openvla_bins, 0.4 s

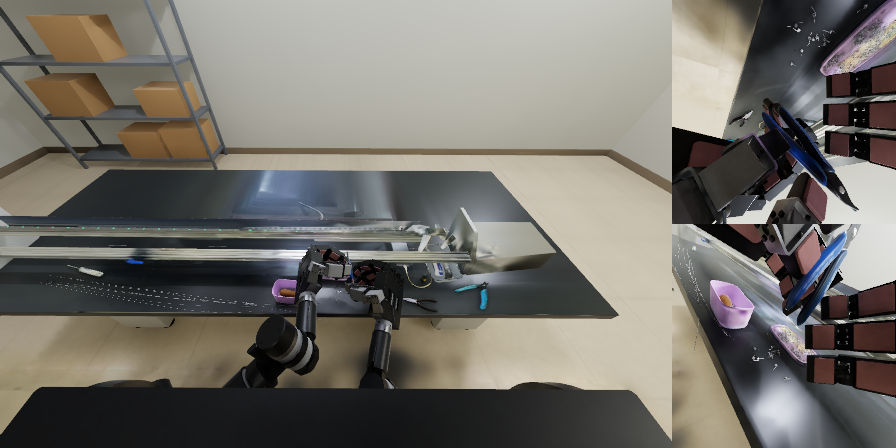R 56 177 752, -55 -81 20, 34 0 94, 30, tips -25 92 160, -25 137 164, -38 142 127, -37 160 100. L 35 138 743, 68 -72 15, 5 -15 -99, 50, tips -23 -99 156, -28 -148 163, -34 -170 139, -33 -188 111. Base. Camera 801, 0 -71 -70

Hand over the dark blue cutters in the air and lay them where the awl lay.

128 128 128 128 128 128 63 127 128 127 128 128 128 128 128 128 128 128 128 128 128 132 127 128 127 55 129 127 126 127 137 120 123 149 112 123 149 113 128 128 128
